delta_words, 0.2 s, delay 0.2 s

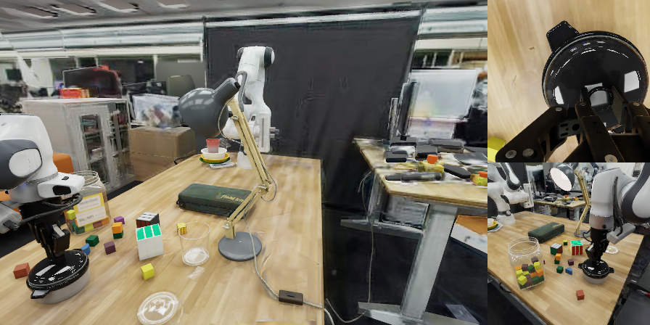R -452 403 486, 0 100 1, -88 0 48, 28. Camera 493, 0 30 95, 100 -2 0

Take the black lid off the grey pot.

R up 30 near 3 tipaway 0 close 28
